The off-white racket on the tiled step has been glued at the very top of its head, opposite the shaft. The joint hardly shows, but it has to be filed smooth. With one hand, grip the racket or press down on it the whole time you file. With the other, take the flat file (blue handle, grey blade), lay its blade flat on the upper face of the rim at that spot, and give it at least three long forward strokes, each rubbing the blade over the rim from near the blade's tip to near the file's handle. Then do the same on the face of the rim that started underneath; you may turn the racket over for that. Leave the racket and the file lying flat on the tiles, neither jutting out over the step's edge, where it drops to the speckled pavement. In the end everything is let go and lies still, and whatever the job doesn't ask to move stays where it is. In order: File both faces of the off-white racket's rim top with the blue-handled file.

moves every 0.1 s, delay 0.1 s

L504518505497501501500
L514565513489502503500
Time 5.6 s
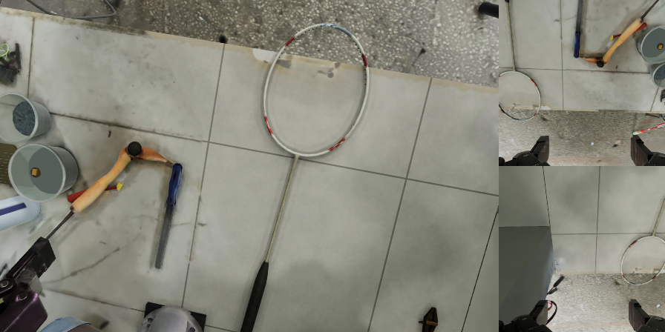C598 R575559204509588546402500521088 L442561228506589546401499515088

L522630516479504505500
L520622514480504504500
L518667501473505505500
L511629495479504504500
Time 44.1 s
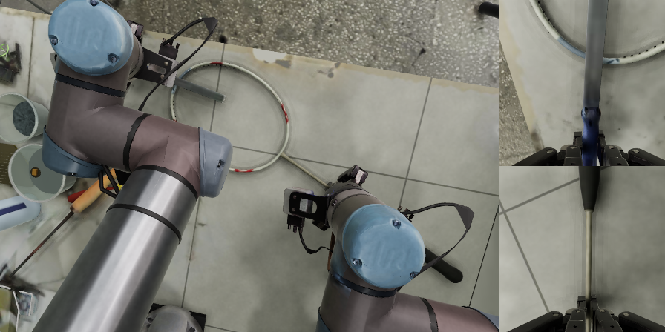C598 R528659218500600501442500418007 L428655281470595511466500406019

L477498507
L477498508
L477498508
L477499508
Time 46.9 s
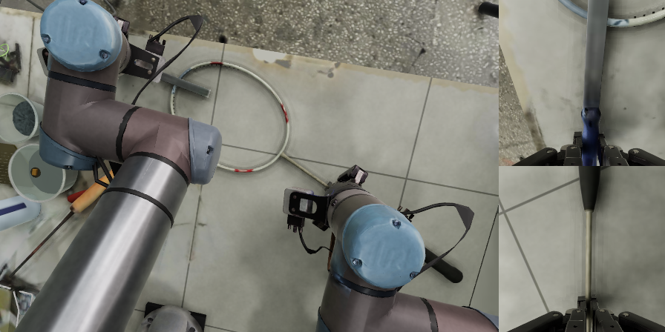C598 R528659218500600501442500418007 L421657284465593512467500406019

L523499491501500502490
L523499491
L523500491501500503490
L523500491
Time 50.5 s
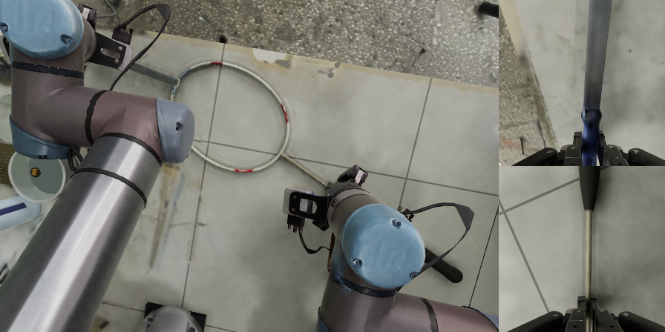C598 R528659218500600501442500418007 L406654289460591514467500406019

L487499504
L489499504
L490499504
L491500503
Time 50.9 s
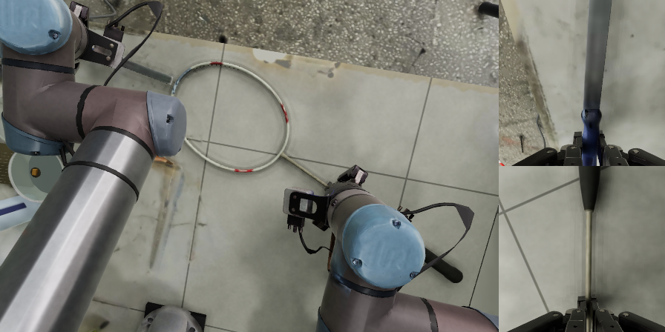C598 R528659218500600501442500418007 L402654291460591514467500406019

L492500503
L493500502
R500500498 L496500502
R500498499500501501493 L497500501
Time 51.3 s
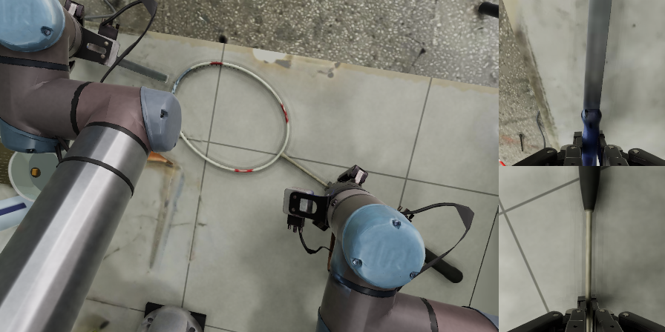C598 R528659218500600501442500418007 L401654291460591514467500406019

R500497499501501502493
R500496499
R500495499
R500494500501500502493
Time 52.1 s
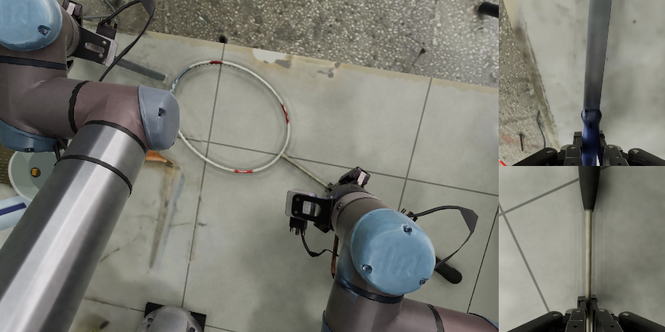C598 R528657218497600502442500419007 L400654291460591514467500406019

R500495500502500502493
R500494500
R500494500502500502493
R500494500
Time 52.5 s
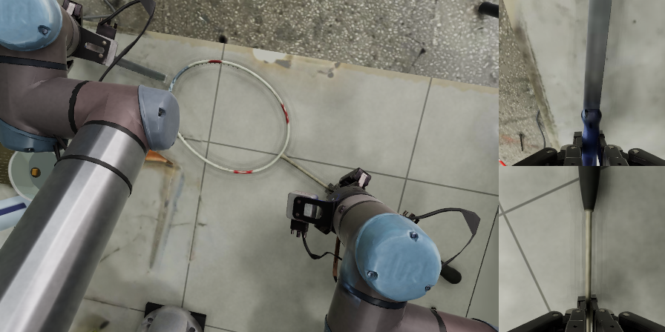C598 R528656218496600503442500419007 L400654291460591514467500406019

R500496500
R500497500
hold
hold
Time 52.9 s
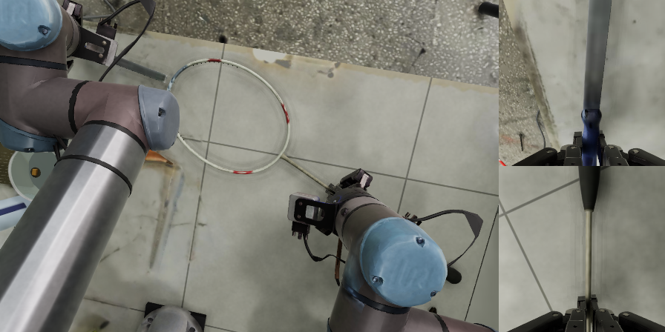C598 R528656218495600504442500419007 L400654291460591514467500406019

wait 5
L506498498500500501490
L511496496500500502490
L516495494501501503490
L518493493501501503490
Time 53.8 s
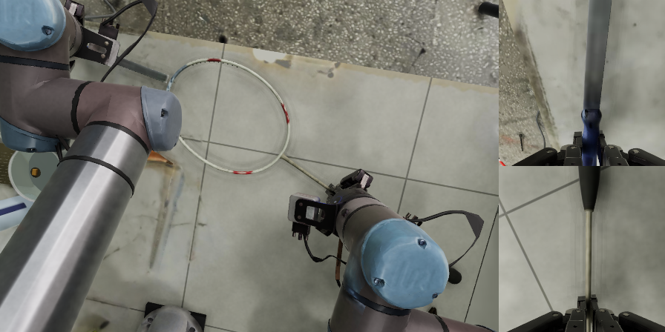C598 R528655218495600504442500419007 L401654291460590514467500406019

L515488494501500501490
L512484496
L513486495500500499490
L515490494
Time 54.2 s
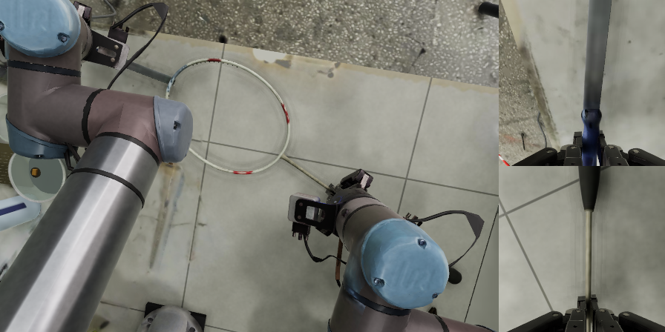C598 R528655218495600504442500419007 L405652290458590515466500406019

L519494493
L522497492499500498490
L523498492
L523499492
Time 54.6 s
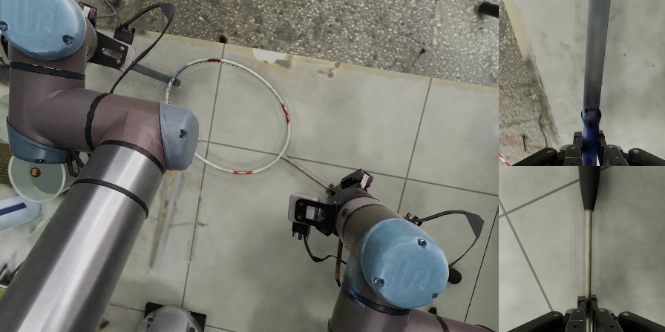C598 R528655218495600504442500419007 L409650288459590514466500406019

L524499492
L523500492
L523500491500500498490
L523500491
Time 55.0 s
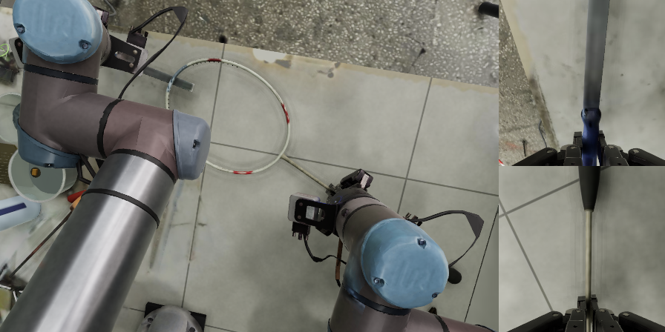C598 R528655218495600504442500419007 L415650286460591514466500406019

L524500491
L524500491499500498490
L524500491
L524500491
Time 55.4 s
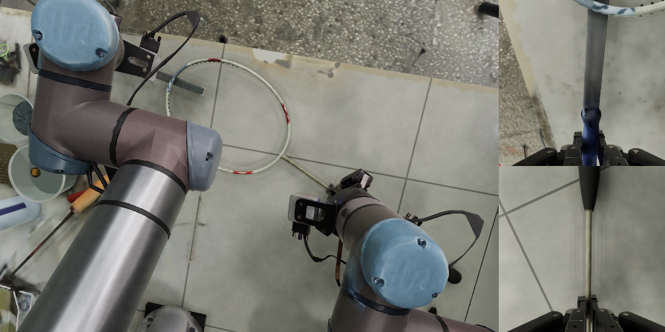C598 R528655218495600504442500419007 L420651284461591514466500406019

L524500491499500498490
L523500492
L523500492
L523500492500500498490
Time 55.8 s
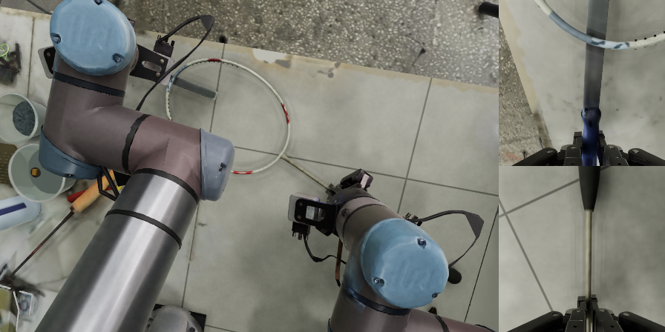C598 R528655218495600504442500419007 L426651282463592513466499406019

L524500491500500497490
L524500491
L524500491499500497490
L524500491
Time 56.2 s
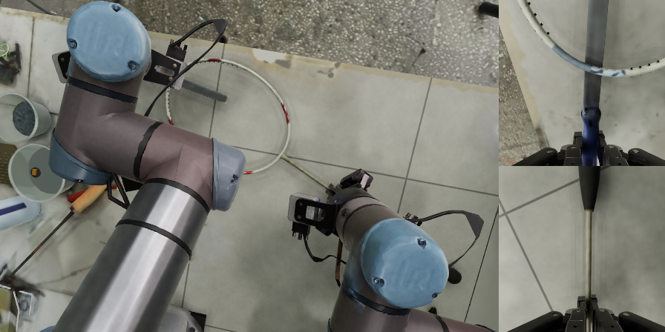C598 R528655218495600504442500419007 L431651280464593513466500406019

L523500491499500497490
L512501495
L501501499
L490502503
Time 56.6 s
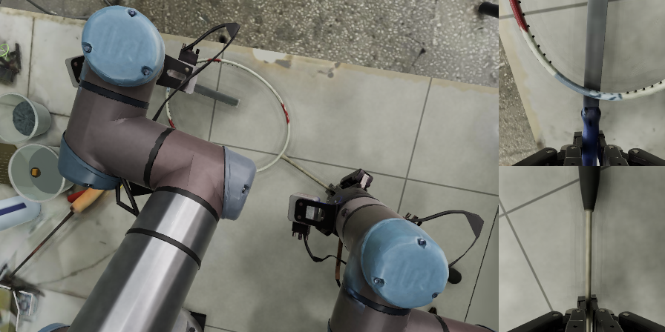C598 R528655218495600504442500419007 L436652278466593512466500406019

L484502506
L479503507
L478504508
L477504508
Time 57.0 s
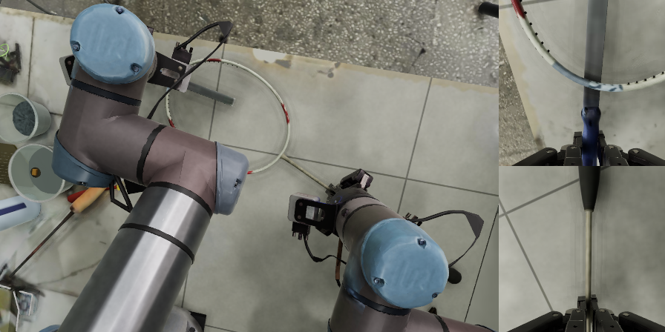C598 R528655218495600504442500419007 L433652279467594512466500406019

L481503507
L481502507
L481501508
L479500508
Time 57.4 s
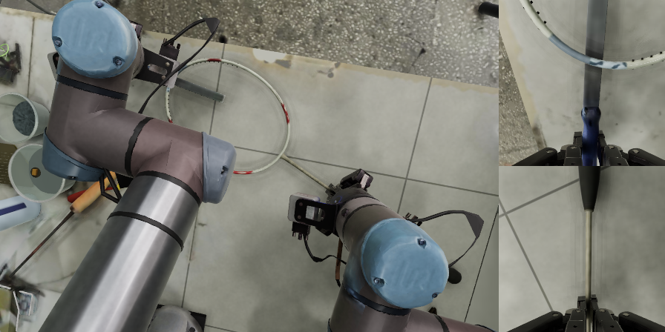C598 R528655218495600504442500419007 L428653281467594512467500406019

L478499508
L477499509
L477499509
L476499509
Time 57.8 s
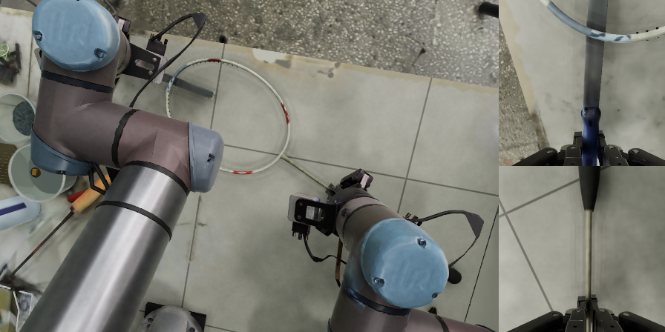C598 R528655218495600504442500419007 L422653283467594512467500406019

L477499508
L477498508
L477496508
L477495508
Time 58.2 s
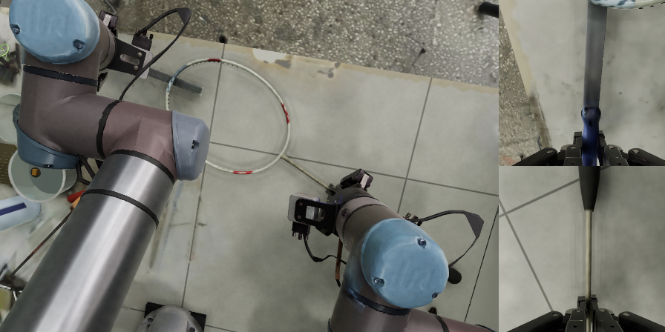C598 R528655218495600504442500419007 L418653285467594512467500406019

L477494508500500499490
L477494508
L477494508
L477494508499500499490
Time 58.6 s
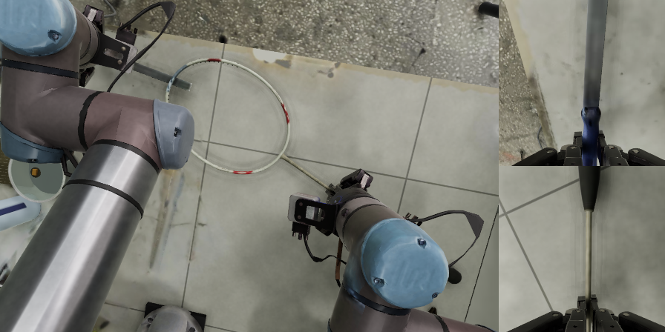C598 R528655218495600504442500419007 L411651287467594512467500406019

L477493508
L489495504499500498490
L500497500
L510499497
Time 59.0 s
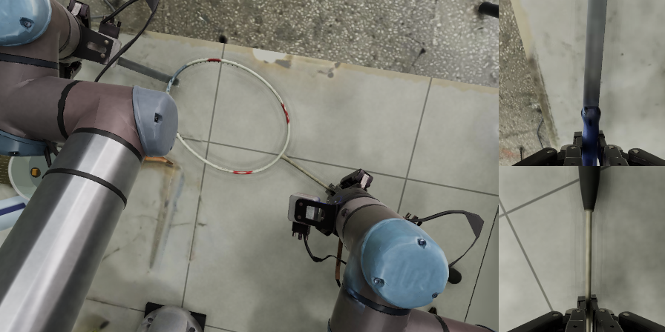C598 R528655218495600504442500419007 L407650289468594511467500406019

L517500494
L521500493
L522500492500500499490
L523500492
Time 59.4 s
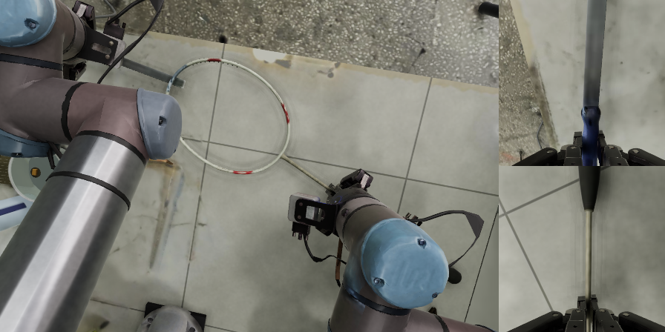C598 R528655218495600504442500419007 L411650288469595511467500406019

L523500492499500498490
L523500491
L524500491
L524500491
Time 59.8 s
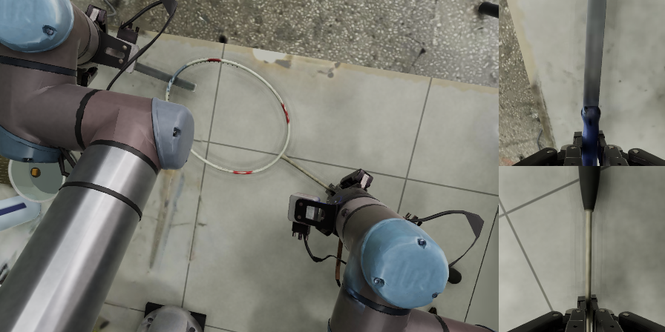C598 R528655218495600504442500419007 L417651286470595510467500406019

L524500491500500498490
L524500491
L524500491
L524500491500501498490
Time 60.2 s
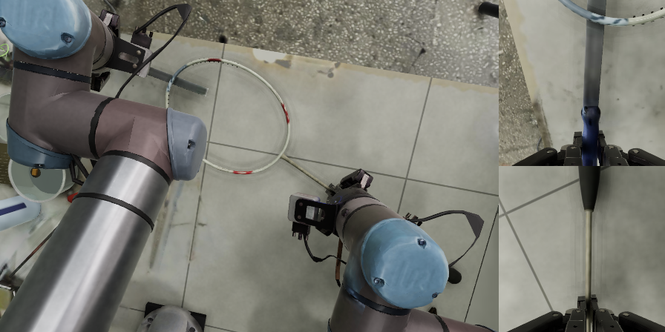C598 R528655218495600504442500419007 L422651284471595510467500406019

L523500492
L523500492499500498490
L523500492499500498490
L524500492499500497490
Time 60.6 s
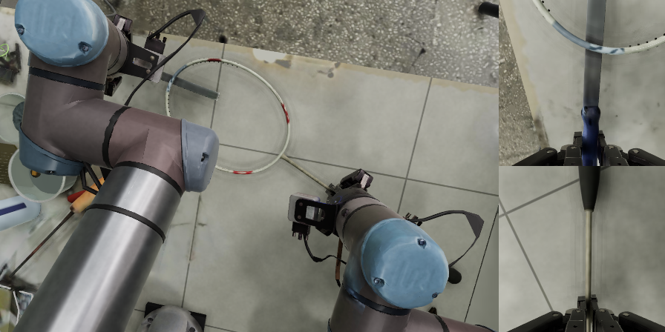C598 R528655218495600504442500419007 L427651282473596510466500406019

L524500491499500497490
L524500491499500497490
L524500491
L524500491499500497490
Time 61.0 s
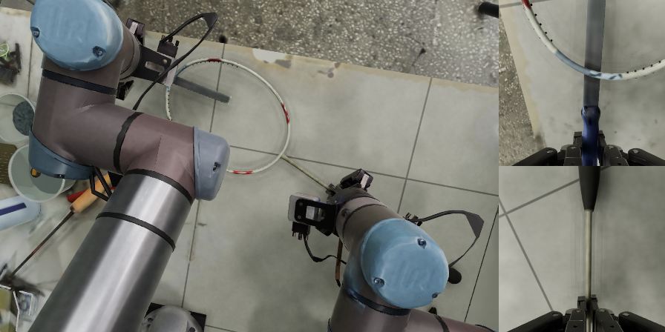C598 R528655218495600504442500419007 L434652280475596509466500406019

L512500495
L501501499
L490501503
L483502506
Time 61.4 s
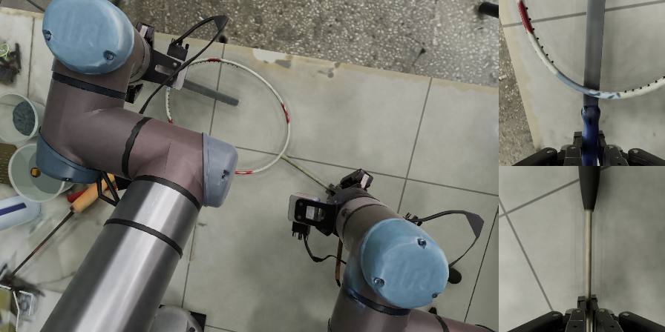C598 R528655218495600504442500419007 L436652278477597508466500406019

L480503508
L478504508
L477504508
L481503507
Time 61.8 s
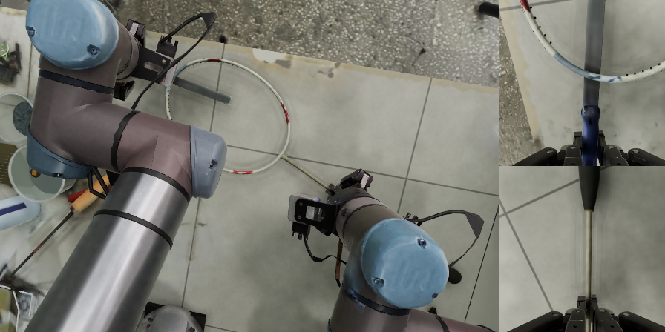C598 R528655218495600504442500419007 L432653280477597508466500406019

L481502507
L481500507
L479500508
L478499508
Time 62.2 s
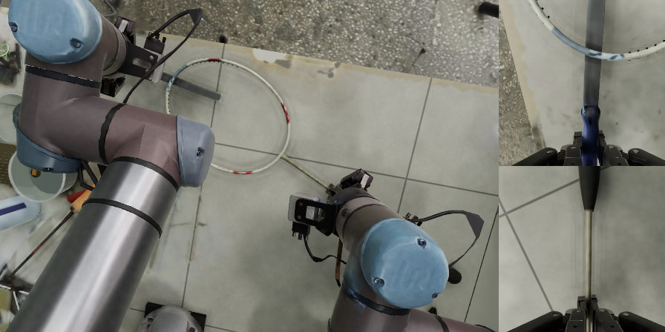C598 R528655218495600504442500419007 L427653282477597508466500406019

L477499509
L477499509
L476499509
L477499509
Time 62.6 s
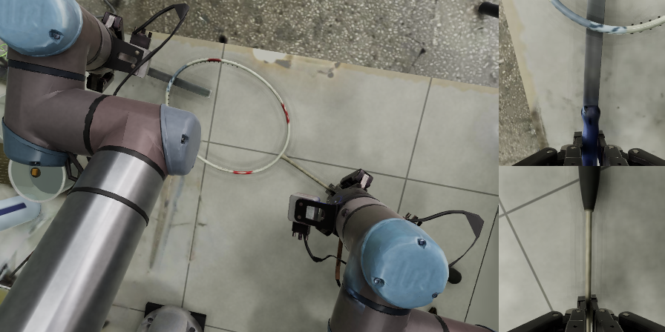C598 R528655218495600504442500419007 L421653284477597508466500406019

L477498508
L477496508
L477495508
L477494508
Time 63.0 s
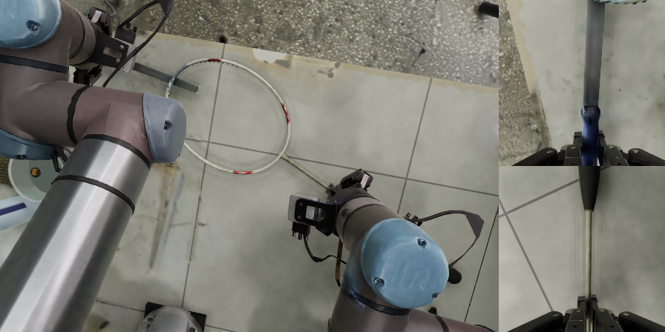C598 R528655218495600504442500419007 L416652286477597508466500406019

L477494508500500499490
L477494508
L477494508499500498490
L477493508
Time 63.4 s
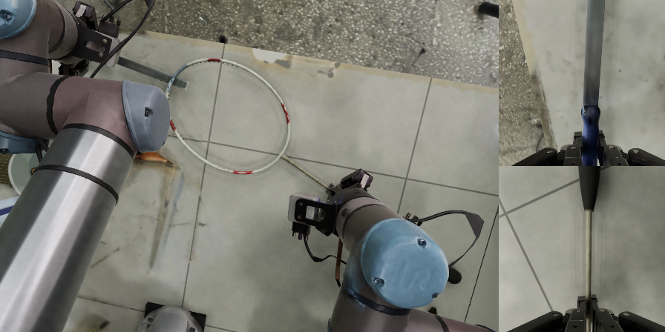C598 R528655218495600504442500419007 L411651288478597508466500406019

L488495504
L500497500
L510499496
L517500494500500499490
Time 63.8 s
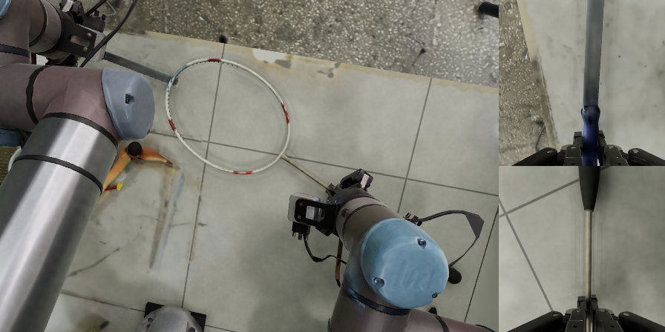C598 R528655218495600504442500419007 L408650289479597507466500406019

L521500492
L523500492500500498490
L523500492
L523500492
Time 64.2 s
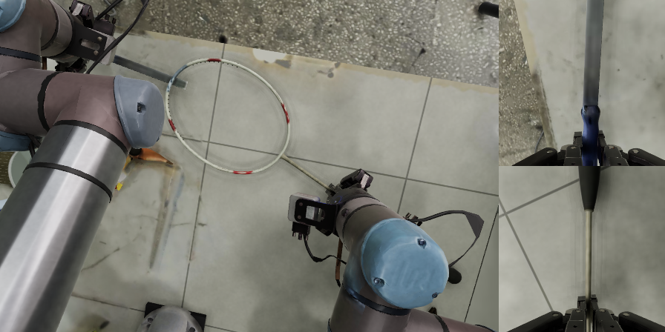C598 R528655218495600504442500419007 L412651287479598507466500406019

L523500492
L524500492500500498490
L524500492
L524499492
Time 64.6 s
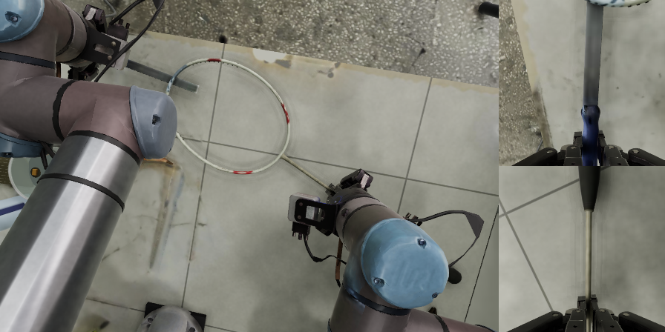C598 R528655218495600504442500419007 L417651285481598507466500406019

L524499492499500498490
L524499492
L524500491
L524500491499500498490
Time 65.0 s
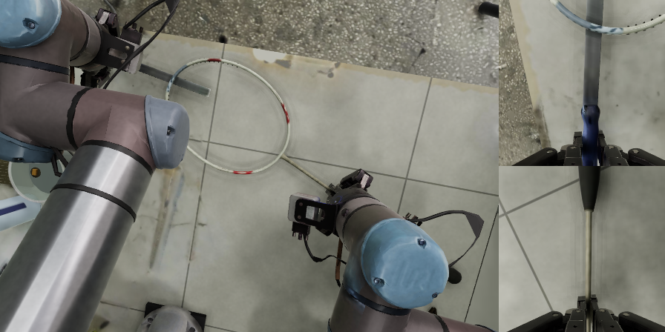C598 R528655218495600504442500419007 L423651283482598506466500406019

L524500491
L524500491499500498490
L524500491499500497490
L524500491
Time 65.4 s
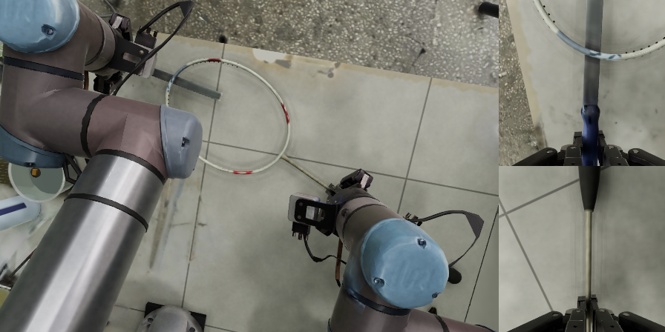C598 R528655218495600504442500419007 L430652281483598505466499406019

L524500491499500497490
L524500491
L523500492500500497490
L512501496
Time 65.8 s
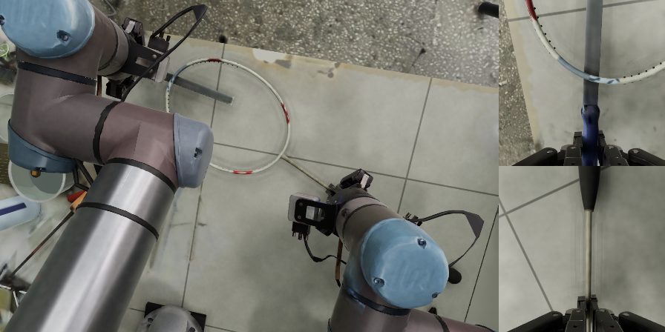C598 R528655218495600504442500419007 L434652279485599505466499406019

L501501500
L490501503
L483502505
L479503507
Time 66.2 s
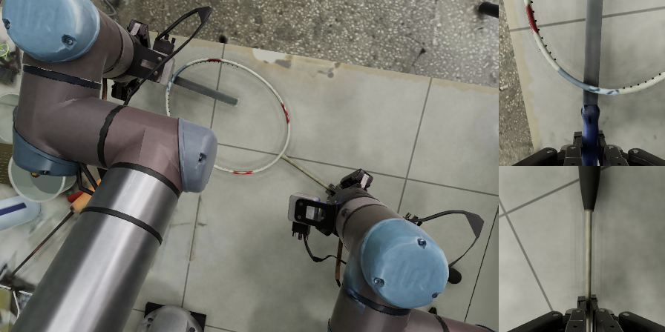C598 R528655218495600504442500419007 L435652279487599505467500406019

L478504508
L477504509
L481503507
L481502507
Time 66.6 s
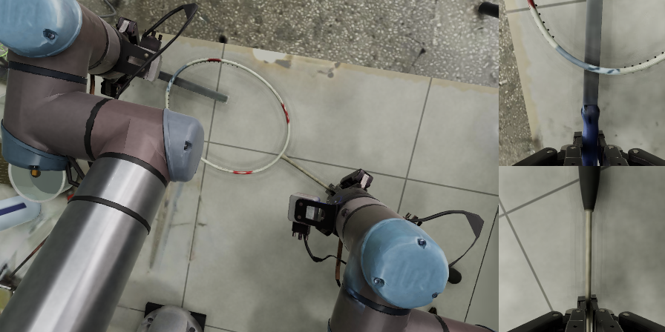C598 R528655218495600504442500419007 L431653280487599505467500406019

L481500507
L479500508
L478499508
L477499508
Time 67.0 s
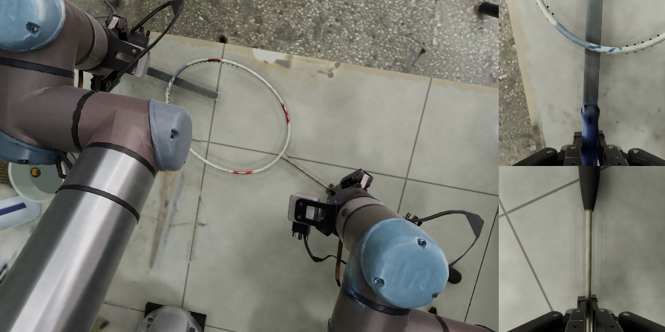C598 R528655218495600504442500419007 L425653282487599505467500406019

L476499508
L476499508
L477499508
L477498508
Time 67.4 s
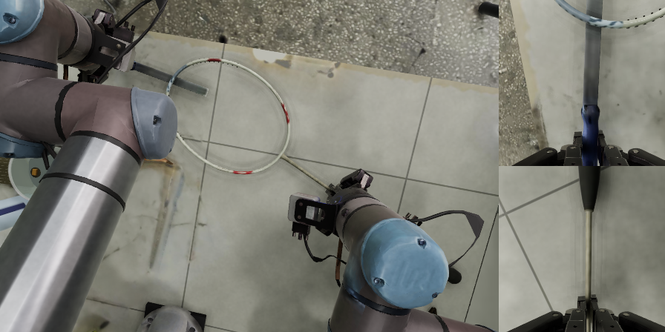C598 R528655218495600504442500419007 L420653284487599505467500406019

L477497508
L477495508499500499490
L477494508
L477494508
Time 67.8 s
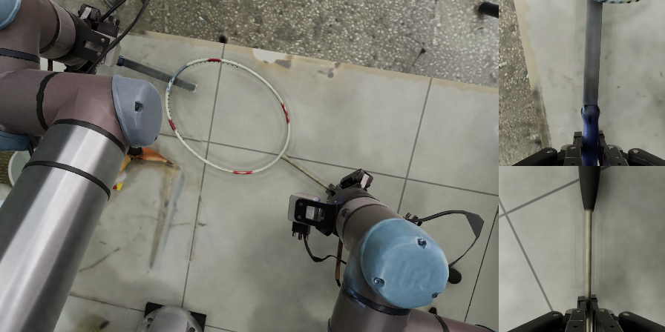C598 R528655218495600504442500419007 L415652286487599505467500406019

L477494508
L477494508499500499490
L478493508
L489495504
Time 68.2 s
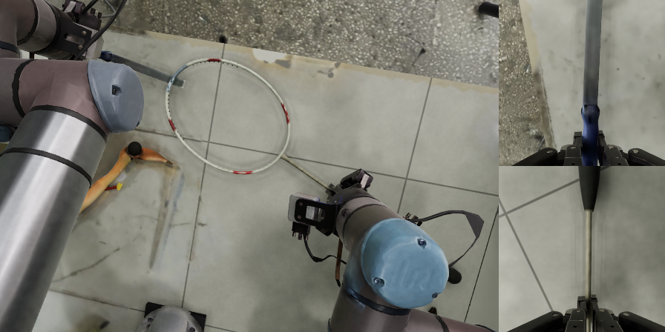C598 R528655218495600504442500419007 L410651288488599504467500406019

L500497500500500498490
L510499497
L517500494
L521500493500500498490
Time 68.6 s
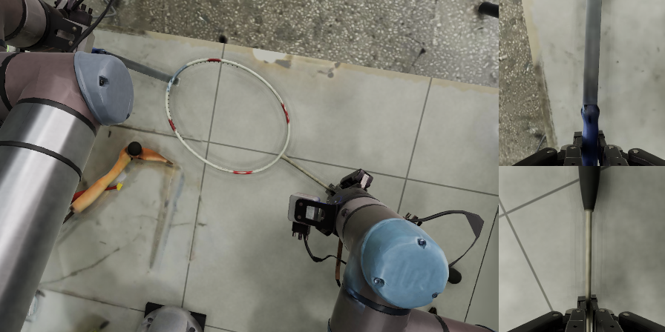C598 R528655218495600504442500419007 L408650288489599504467500406019

L523499492
L523500492
L523500492
L523500492499501499490
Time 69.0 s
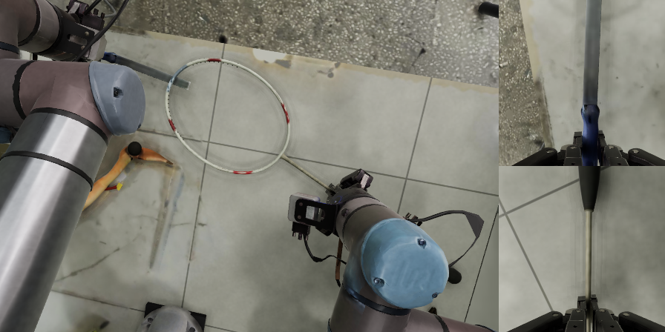C598 R528655218495600504442500419007 L414651286490599503467500406019

L523500492
L524500492499500498490
L524500491
L524500491
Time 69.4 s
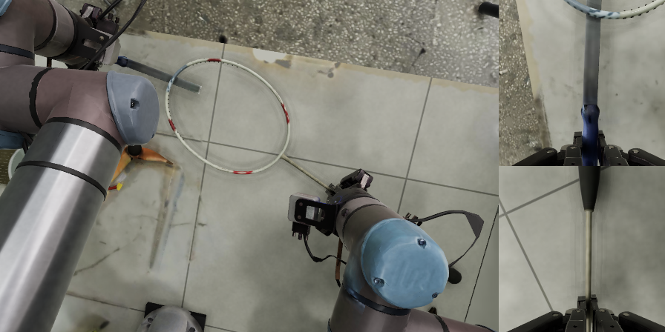C598 R528655218495600504442500419007 L419651285491600503466500406019

L524499491500500498490
L524499491
L524499492
L524499492500500498490
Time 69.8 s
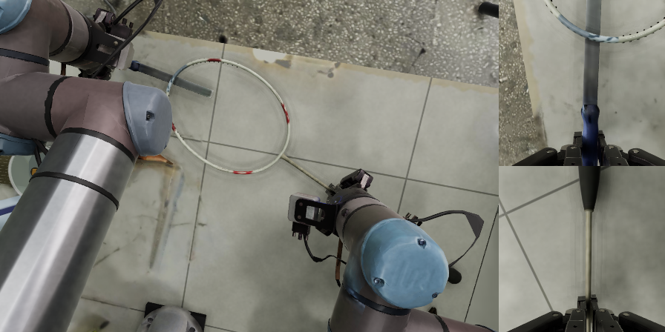C598 R528655218495600504442500419007 L425651283493600502466500406019

L524500492
L524500492499500497490
L524500492499500497490
L524500492499500497490
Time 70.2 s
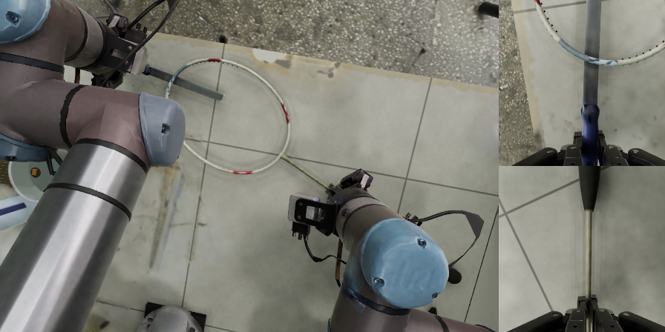C598 R528655218495600504442500419007 L430652281494600502466500406019

L524500491499500497490
L523500491
L512500495
L501501499
